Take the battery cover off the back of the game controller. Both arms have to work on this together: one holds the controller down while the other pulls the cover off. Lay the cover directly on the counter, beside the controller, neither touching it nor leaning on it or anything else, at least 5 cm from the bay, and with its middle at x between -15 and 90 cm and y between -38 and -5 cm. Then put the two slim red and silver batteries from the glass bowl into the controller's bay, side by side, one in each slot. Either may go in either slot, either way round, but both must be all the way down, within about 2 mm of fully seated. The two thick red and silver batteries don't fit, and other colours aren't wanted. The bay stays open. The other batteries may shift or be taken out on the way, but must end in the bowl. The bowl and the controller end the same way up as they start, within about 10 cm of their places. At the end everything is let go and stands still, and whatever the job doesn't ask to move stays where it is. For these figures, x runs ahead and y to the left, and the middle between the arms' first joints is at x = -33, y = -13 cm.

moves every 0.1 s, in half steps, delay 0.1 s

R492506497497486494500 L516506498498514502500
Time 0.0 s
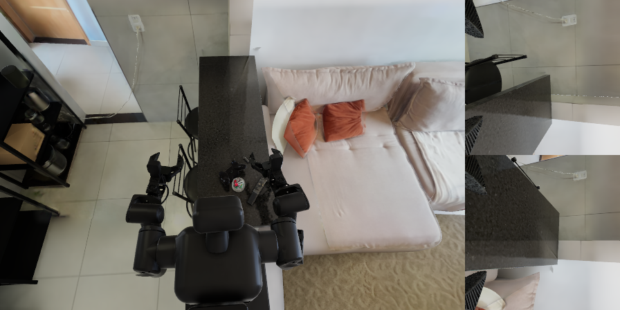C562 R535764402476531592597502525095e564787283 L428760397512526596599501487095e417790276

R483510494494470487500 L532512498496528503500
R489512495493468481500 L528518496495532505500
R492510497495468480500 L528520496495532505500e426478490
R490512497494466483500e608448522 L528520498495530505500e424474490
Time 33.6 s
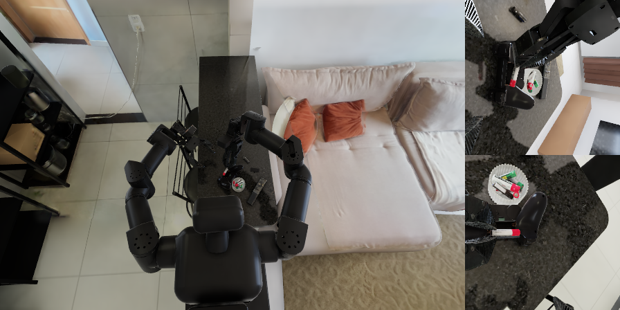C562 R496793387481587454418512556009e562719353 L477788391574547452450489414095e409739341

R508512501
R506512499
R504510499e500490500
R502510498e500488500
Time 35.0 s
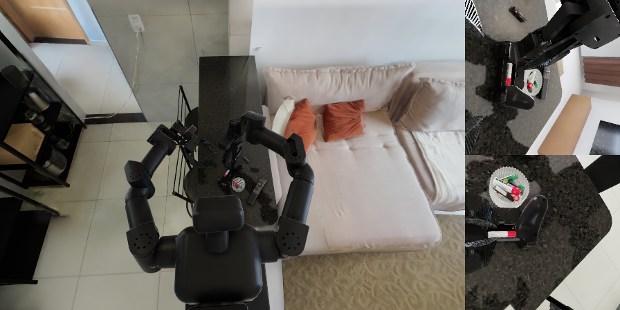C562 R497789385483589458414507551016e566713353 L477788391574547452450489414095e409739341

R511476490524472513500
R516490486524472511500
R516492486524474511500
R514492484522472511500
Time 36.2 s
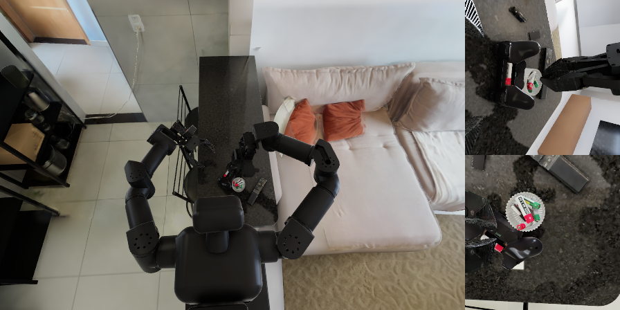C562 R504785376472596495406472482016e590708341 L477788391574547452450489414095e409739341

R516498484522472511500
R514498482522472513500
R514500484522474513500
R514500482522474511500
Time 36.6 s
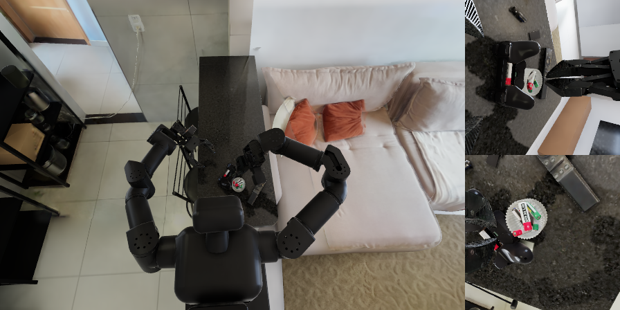C562 R506785373464593505415469458016e597710335 L477788391574547452450489414095e409739341

R516500482522472511500
R513500480522472511500
R514500482522474511500
R511502480522472511500e537524457
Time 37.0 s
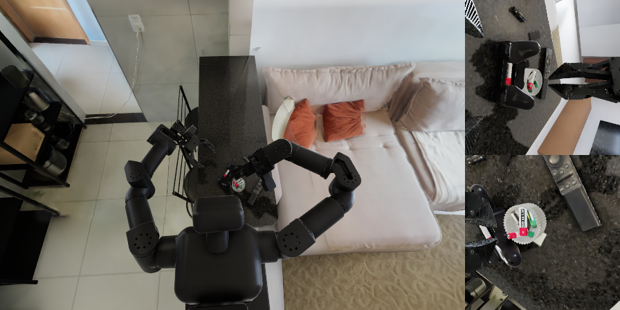C562 R508785370456589511427471438016e603712328 L477788391574547452450489414095e409739341

R514506482522472511500e536524453
R504514485513482508500
R499518492507492505500
R494516497505494503500
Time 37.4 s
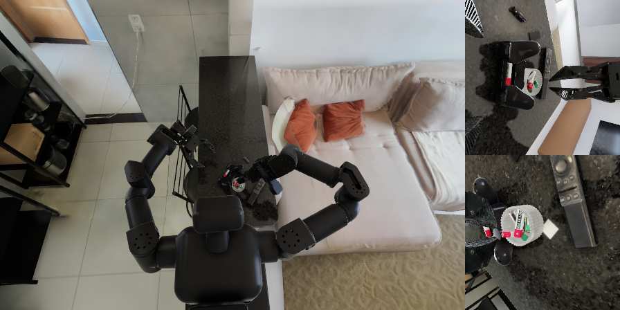C562 R508787368449585514439475425016e608716322 L477788391574547452450489414095e409739341

R495514497504496501500
R495514497504496501500
R495514497505494503500
R498512498
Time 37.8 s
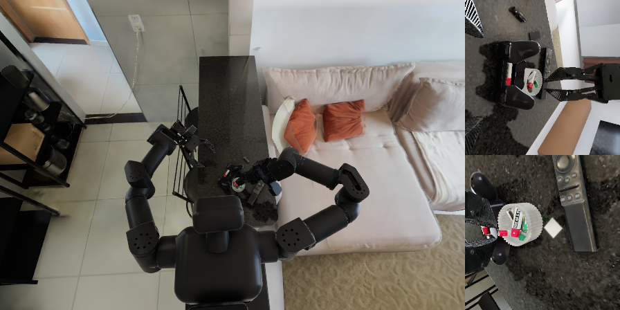C562 R507790368447583515442477422016e609717322 L477788391574547452450489414095e409739341

R500506498
hold
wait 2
R494510503502502500500
R491516505502504500500
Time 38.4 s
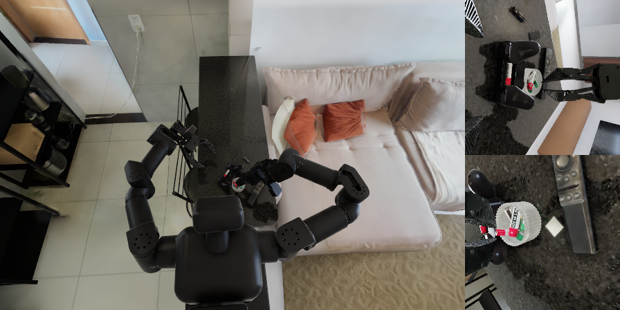C562 R507790368447583516441478422016e609718322 L477788391574547452450489414095e409739341

R488520500
R492512497
R494510501500502500500
R495512505
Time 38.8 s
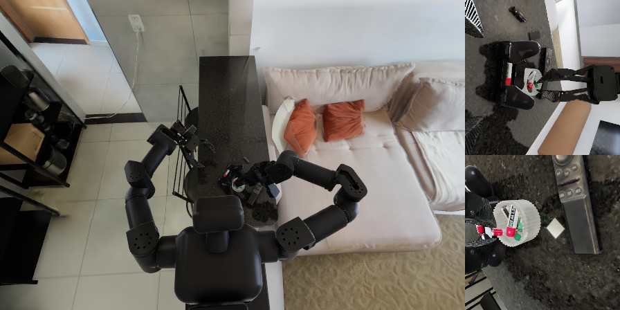C562 R505793369447583517440478423016e608719322 L477788391574547452450489414095e409739341

R494512499
R494512501
R492514503
R494510503
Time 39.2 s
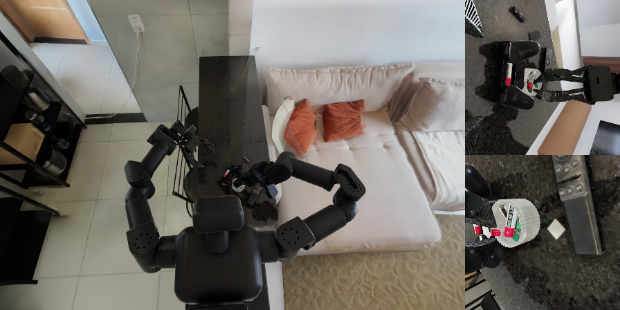C562 R504795369447583517440478423016e607720323 L477788391574547452450489414095e409739341

R498504500
hold
hold
hold
R500502502500500498484
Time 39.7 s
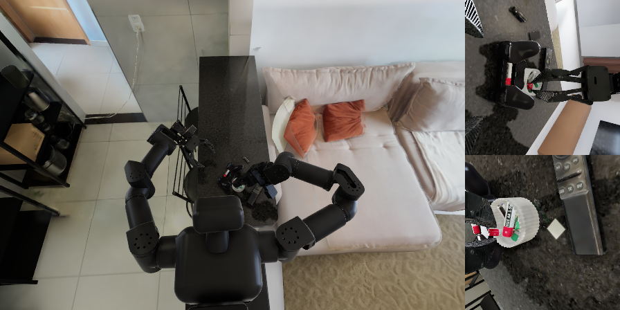C562 R504796369447583517440478423013e607720324 L477788391574547452450489414095e409739341

R500500502500500500484
R500500500500500500490
R502500502500500500491
R501484504500500500491
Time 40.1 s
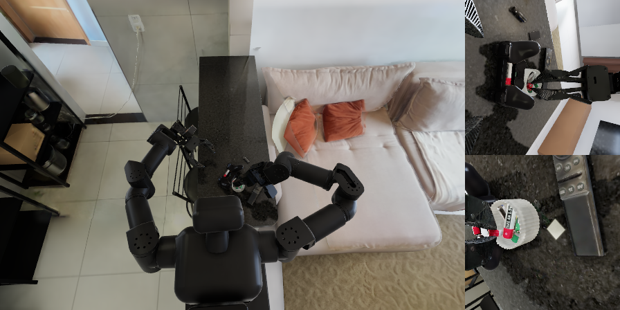C562 R504795368447583517440477423009e607719324 L477788391574547452450489414095e409739341

R499470506
R498458512
R498458514
R498454512
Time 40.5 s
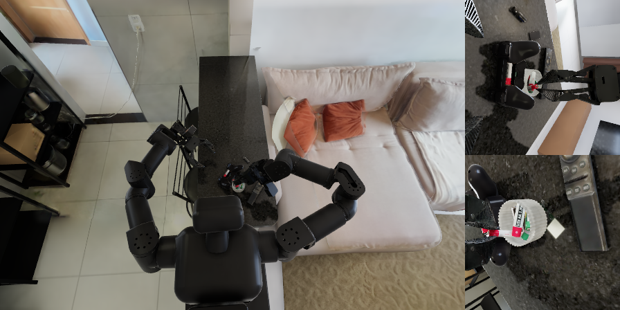C562 R504790369447583516440477423009e607718324 L477788391574547452450489414095e409739341

R497450510
R497468508
R499486506
hold
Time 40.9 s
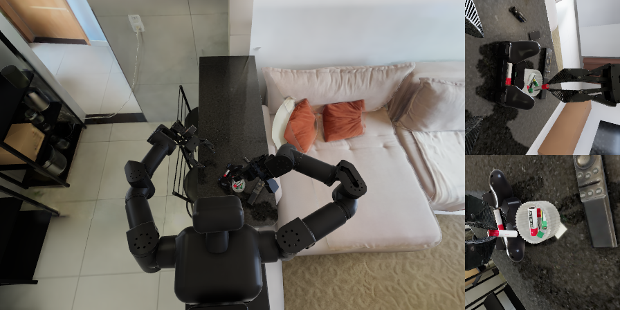C562 R504784371447583517440477423009e606715326 L477788391574547452450489414095e409739341

hold
R499498506491512495491
R497500510481522491491
R492500513476524489491
R492498515476526489491
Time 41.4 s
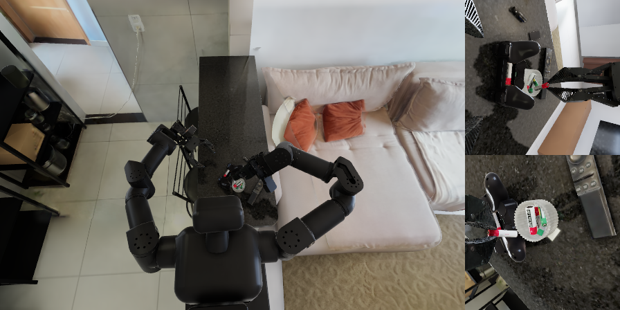C562 R504784371454588513429473435009e602714330 L477788391574547452450489414095e409739341

R492498517478526489491
R492500517478526489491
R492500515478526489491
R494500515478526489491
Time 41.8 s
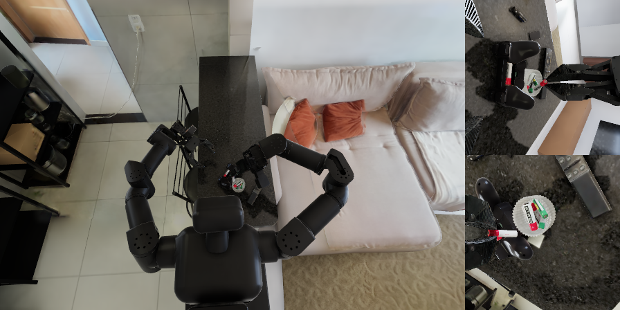C562 R502784374464593505415469458009e595712337 L477788391574547452450489414095e409739341

R494500515478526489491
R494500515476526487491
R492500513476526487491
R492500515478526489491
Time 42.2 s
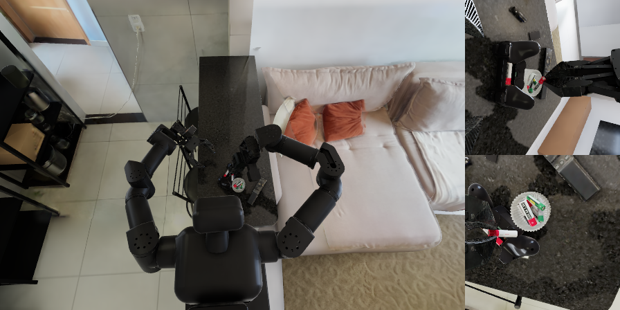C562 R501784377472596494406472481009e588710342 L477788391574547452450489414095e409739341

R494500513478526489491
R494500515478526489491
R492500513478526489491
R494500513476526489491e468510518
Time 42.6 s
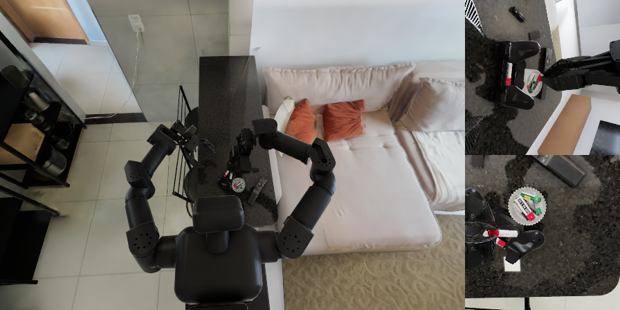C562 R501783379477596484403477501009e583710345 L477788391574547452450489414095e409739341

R494500513476526489491e468514518
R489502512476528489491
R489502510476526489491
R491504511476526489491
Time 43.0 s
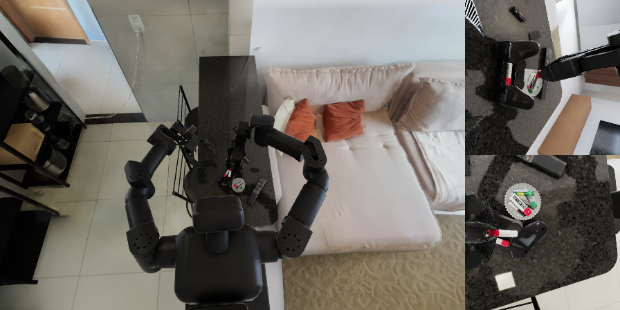C562 R499783381481594472404487524009e577711349 L477788391574547452450489414095e409739341

R493506511476528489491
R493506511476526489491
R493506511476526487491
R491510511476528487491
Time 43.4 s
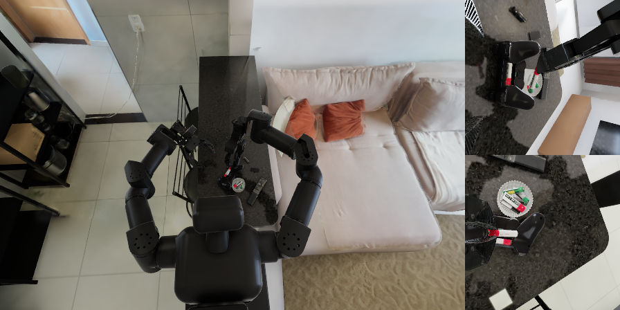C562 R499783384482590459410501543009e570713351 L477788391574547452450489414095e409739341

R493516505483518492491
R498522502492510497491
R500522500494506499491
R500518500494506497491e488496504
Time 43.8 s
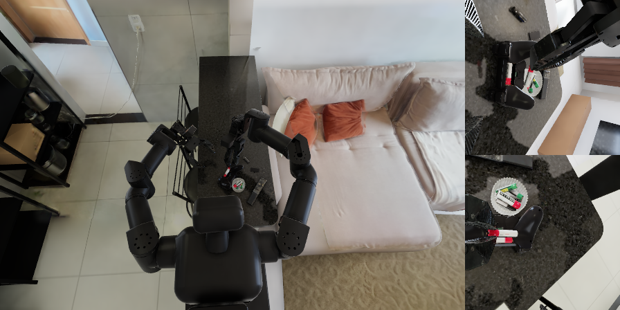C562 R498787384480586453415509552009e566714353 L477788391574547452450489414095e409739341

R500518498495504497491e486494504
R500514502497504496491
R498510502496504499491
R498508500
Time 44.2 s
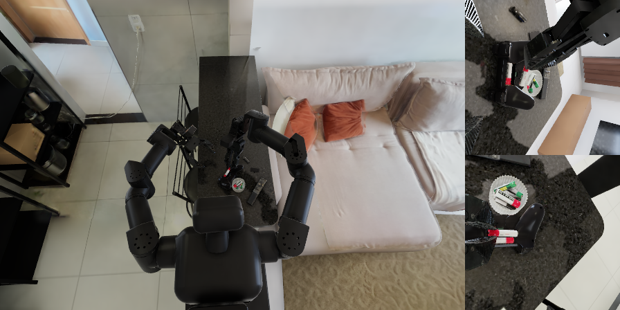C562 R498789385481585451417512554009e564715353 L477788391574547452450489414095e409739341

R500506498
hold
hold
R500512498504500497491
R502520498505500495491
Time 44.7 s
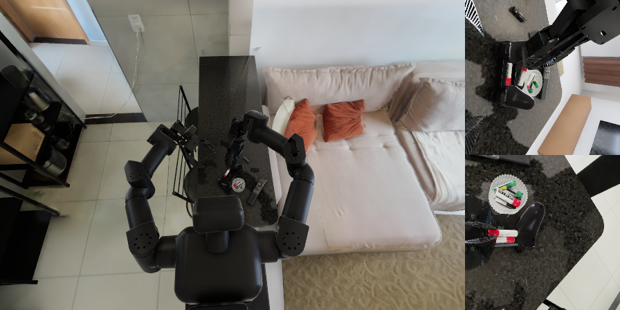C562 R498791384482586452417512554009e564715353 L477788391574547452450489414095e409739341

R503520495505498495491
R502512500
R502512500
R502514500502500500491
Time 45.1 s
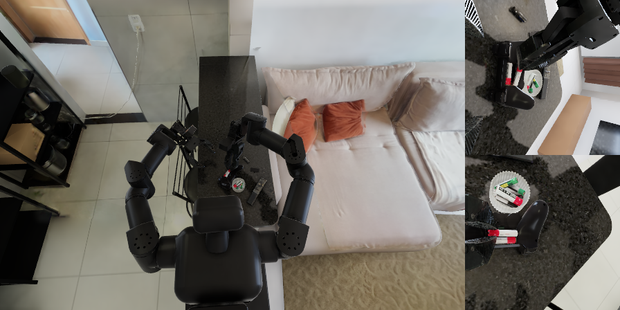C562 R498793384483587454417512554009e564715353 L477788391574547452450489414095e409739341

R502514498e498494500
R501510496e496492501
R500506498
hold
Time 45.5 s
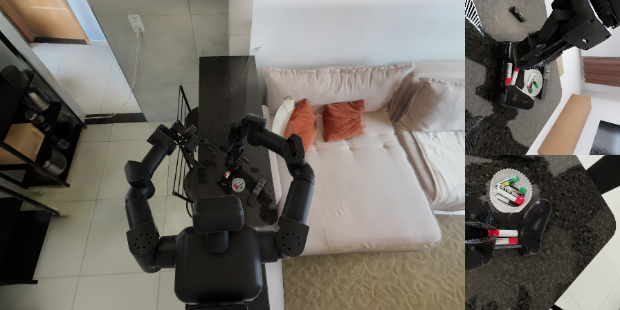C562 R499796384483587454417512554009e564715353 L477788391574547452450489414095e409739341

hold
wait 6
R500492500500500498514
R498484500500500498507
R492478497511496492505
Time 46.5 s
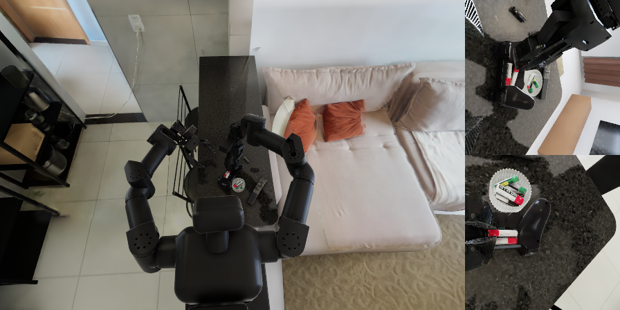C562 R498795383485588455417513554016e564711353 L477788391574547452450489414095e409739341

R487476492522494487500
R486480490524492487500
R493488493520494487500
R495494493518496487500
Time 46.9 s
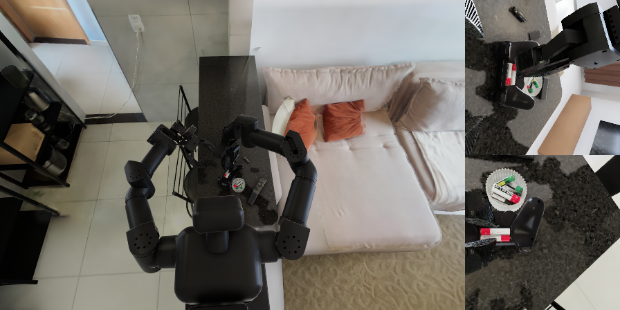C562 R496792381495595469416513553016e564705353 L477788391574547452450489414095e409739341

R493494493513496492500
R497494496506498497500
hold
hold
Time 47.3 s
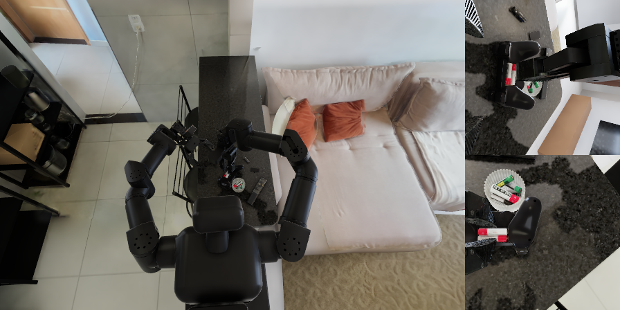C562 R495792380498596472416513552016e563702352 L477788391574547452450489414095e409739341

hold
hold
R495514497500500500484
R489528491500498500484
R492530487500498500490
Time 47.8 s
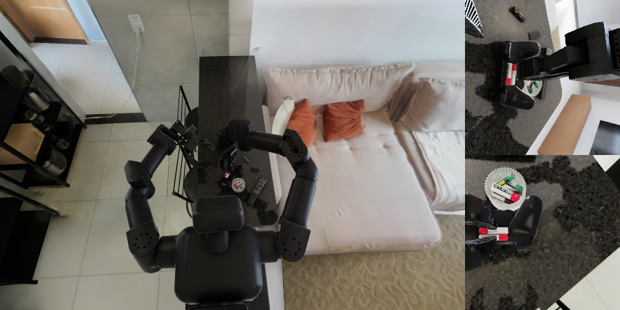C562 R494794380498596473416512552000e563702352 L477788391574547452450489414095e409739341

R499522490
R501516496
R502516498
R504514497
